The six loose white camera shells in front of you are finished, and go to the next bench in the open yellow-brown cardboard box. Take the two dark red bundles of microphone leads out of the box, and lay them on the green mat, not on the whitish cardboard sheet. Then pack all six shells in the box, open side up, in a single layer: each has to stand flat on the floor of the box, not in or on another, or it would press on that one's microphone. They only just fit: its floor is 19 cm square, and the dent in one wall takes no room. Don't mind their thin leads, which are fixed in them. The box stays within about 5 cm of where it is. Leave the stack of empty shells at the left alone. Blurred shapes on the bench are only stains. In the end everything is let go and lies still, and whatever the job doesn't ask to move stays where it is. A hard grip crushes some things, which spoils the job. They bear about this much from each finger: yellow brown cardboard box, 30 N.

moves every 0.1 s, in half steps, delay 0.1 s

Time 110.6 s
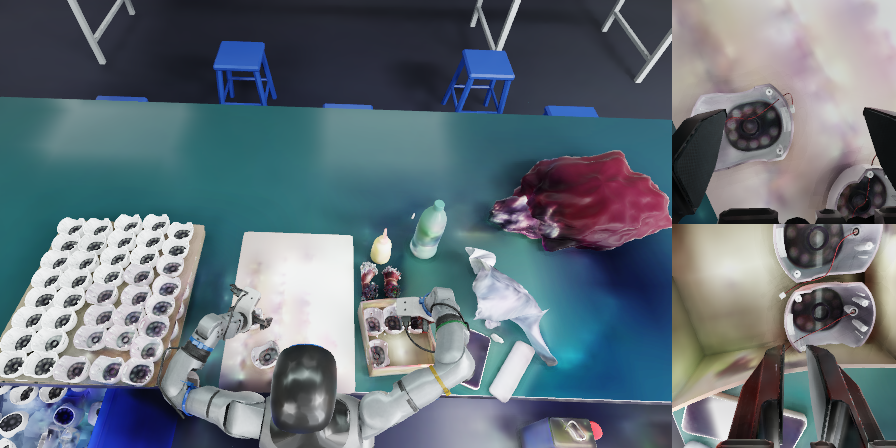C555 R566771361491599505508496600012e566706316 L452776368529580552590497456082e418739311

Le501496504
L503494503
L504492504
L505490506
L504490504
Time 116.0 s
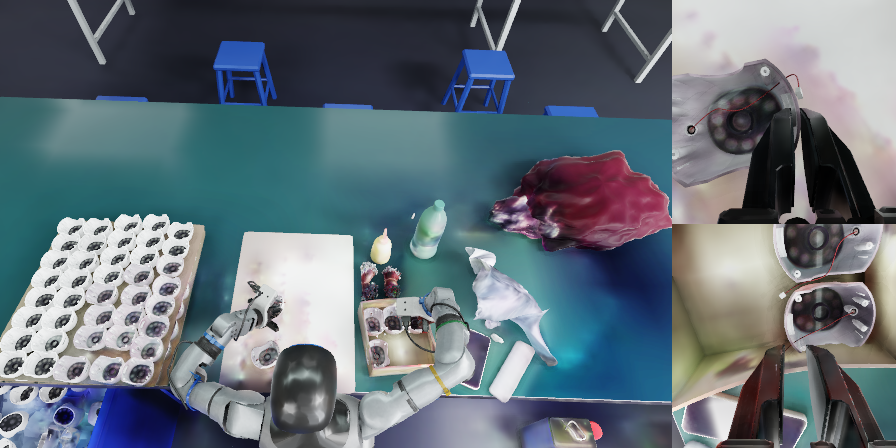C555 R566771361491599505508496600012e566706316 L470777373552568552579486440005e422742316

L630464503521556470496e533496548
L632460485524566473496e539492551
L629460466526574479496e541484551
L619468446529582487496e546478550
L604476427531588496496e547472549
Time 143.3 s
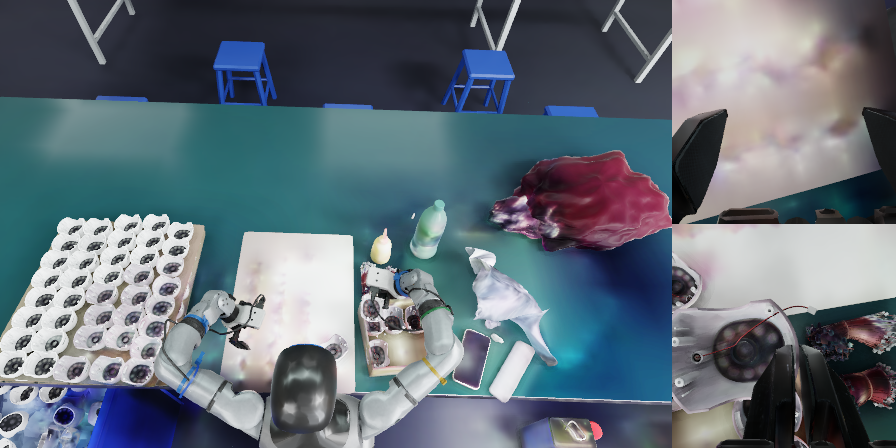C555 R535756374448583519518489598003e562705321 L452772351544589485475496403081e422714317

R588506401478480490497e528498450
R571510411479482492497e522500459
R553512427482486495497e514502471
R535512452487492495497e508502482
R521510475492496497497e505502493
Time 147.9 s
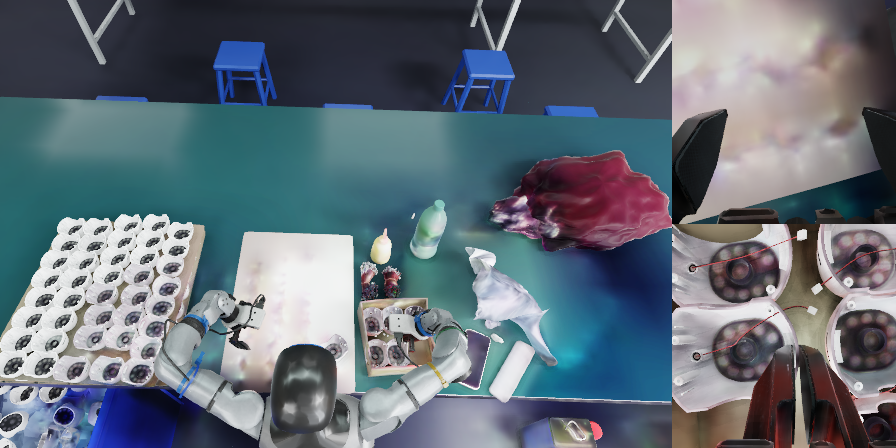C555 R550785353451587501503501600005e567715319 L452772351544589485475496403081e422714317

R503500500500500500505
hold
hold
hold
R501488499
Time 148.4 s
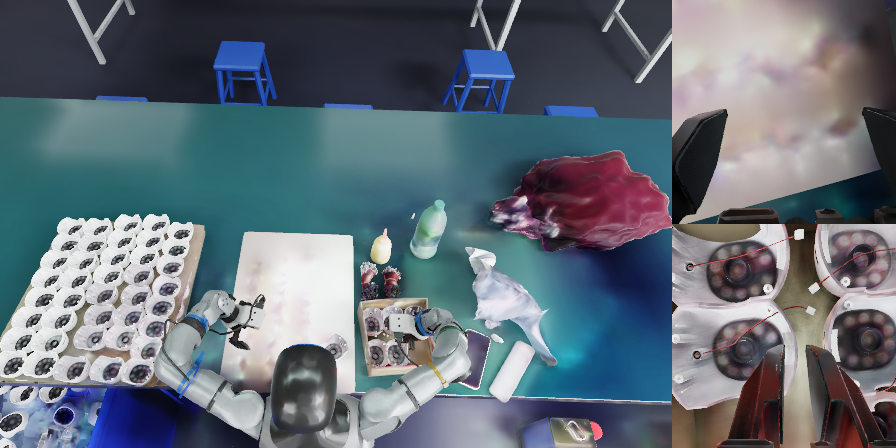C555 R550785354451587501503500600012e567715319 L452772351544589485475496403081e422714317

R501476499
R500468500
R499470499
R500470497
R500478497
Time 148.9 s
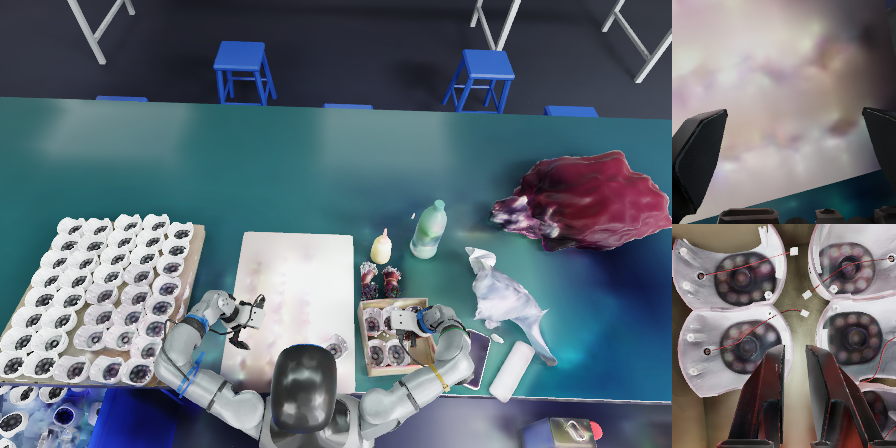C555 R551779354451587502503499600012e567712317 L452772351544589485475496403081e422714317

R500478497
R499474499
R499468499
R497470497
R499470499
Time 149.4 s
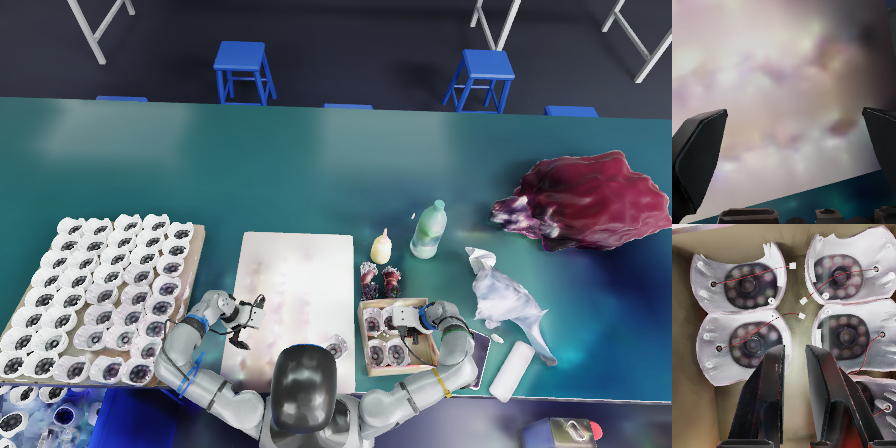C555 R551773354451587502503499600012e568709314 L452772351544589485475496403081e422714317

R499480499
R497490500
R497496500
R497496503
R497496503
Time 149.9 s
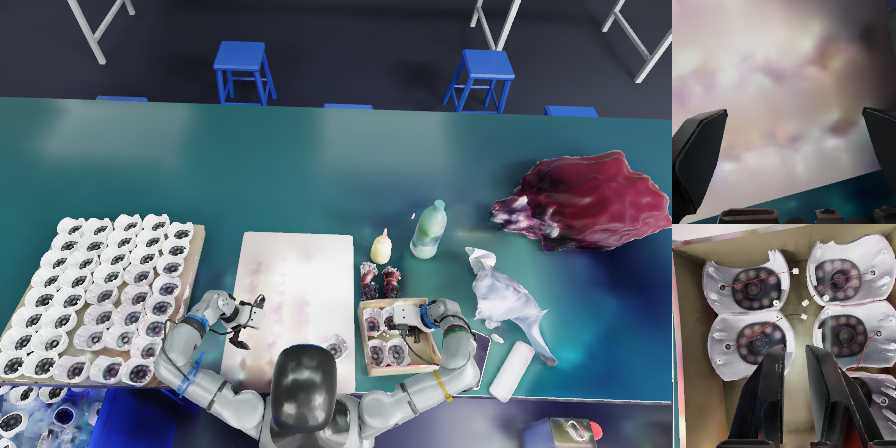C555 R551770353451587501503501600012e568708313 L452772351544589485475496403081e422714317

R497498503
R497498503
R498498504
hold
hold
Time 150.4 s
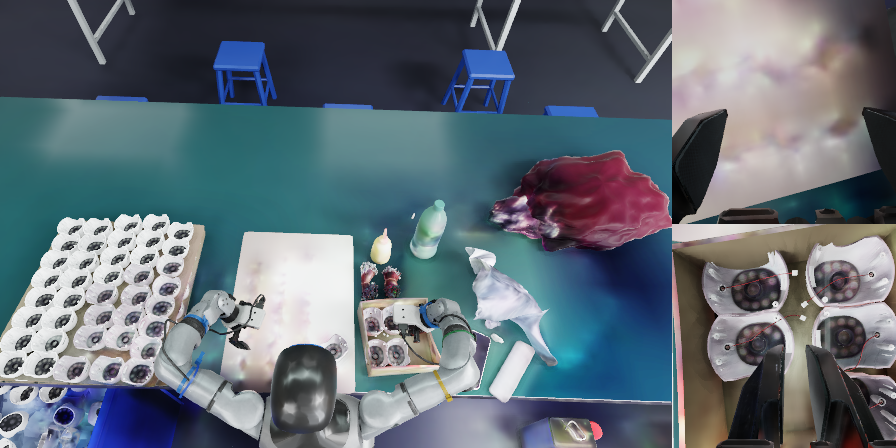C555 R551770354451587501503500600012e568708313 L452772351544589485475496403081e422714317

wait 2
R494500500501494499500e499500501
R477500499501478499500e495500510
R451500496503454497500e489502524
R427500491504430496500e483502535
R412500483509408495500e475504544
R404502471512390495500e468508548
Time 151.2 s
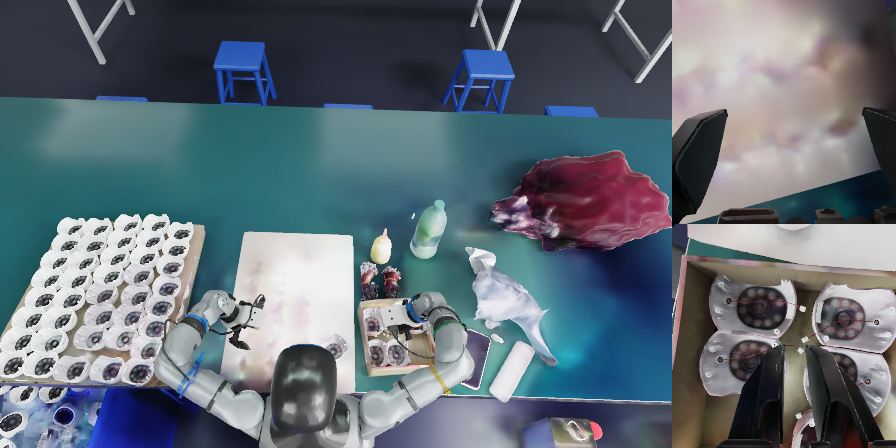C555 R541770353455588489472498596012e565708318 L452772351544589485475496403081e422714317

R403502461513376496500e462512553
R406504453513366496500e455514555
R415504451517360498500e448518553
R426504454520360501500e445520550
R437504460524362503500e443522544
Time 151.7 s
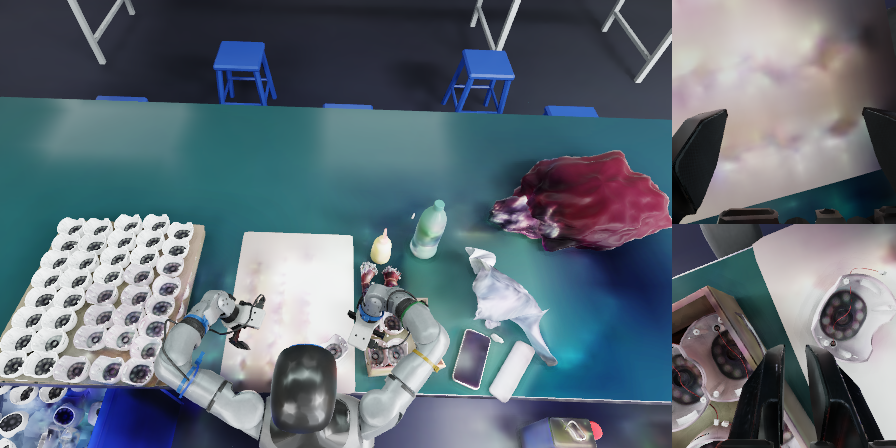C555 R520771343483592464405494529012e555712330 L452772351544589485475496403081e422714317

R443504470527366503500e442524537
R448502482529376506500e442524531
R449500492529390508500e446524524
R452498501528406510500e452520519
R456498502526422511500e460518512
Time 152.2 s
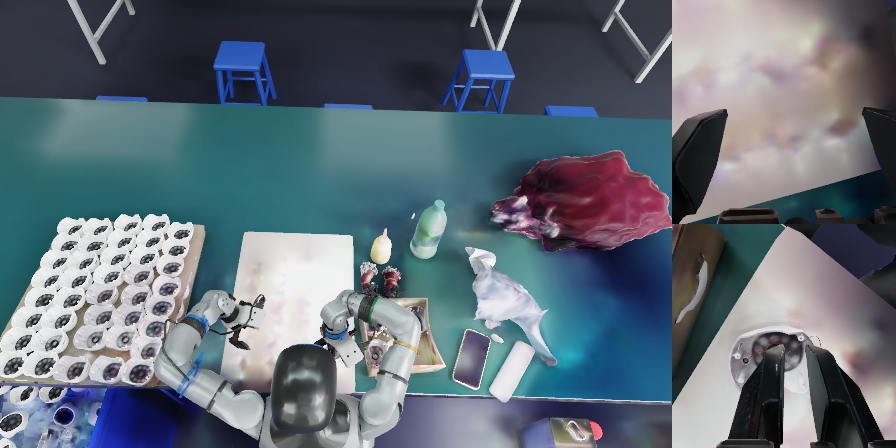C555 R507773336509597479422494438012e542717338 L452772351544589485475496403081e422714317

R466496504522442510500e471512507
R479496503515464505500e483508505
R490496504508482503500e491502502
R499498501504492502500
hold
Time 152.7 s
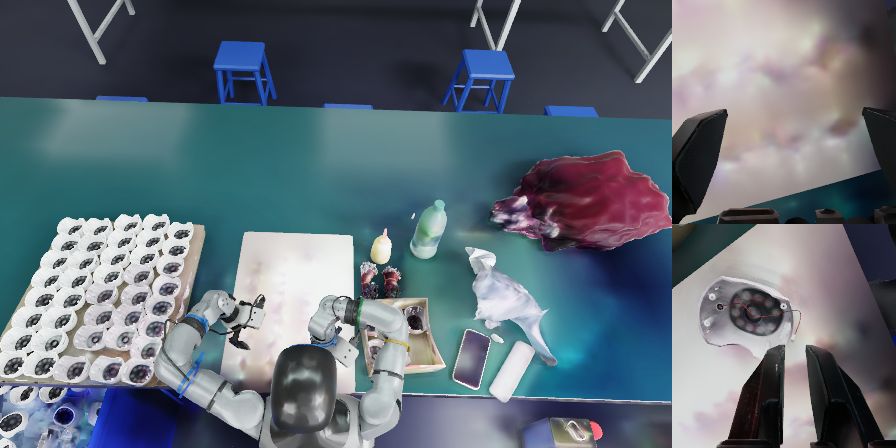C555 R501773337508599494447500415012e536720340 L452772351544589485475496403081e422714317

hold
hold
hold
hold
hold
